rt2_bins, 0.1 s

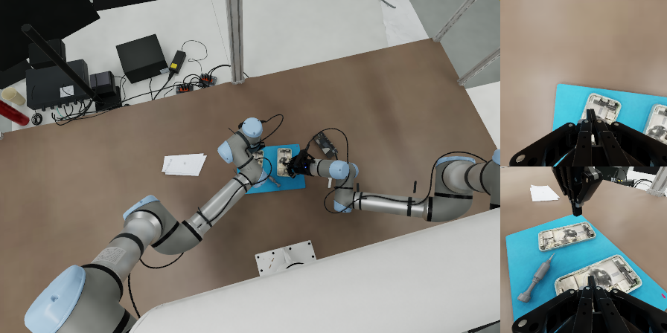R 482 -124 27, 47 53 -71, 75 -66 0, 0. L 576 26 57, 5 0 -100, -4 -100 -1, 3. Camera 137 165 1337, 28 -9 -96, -26 -97 1

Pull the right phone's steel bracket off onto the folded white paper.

0 128 128 128 128 128 128 255 133 159 125 128 128 128 254
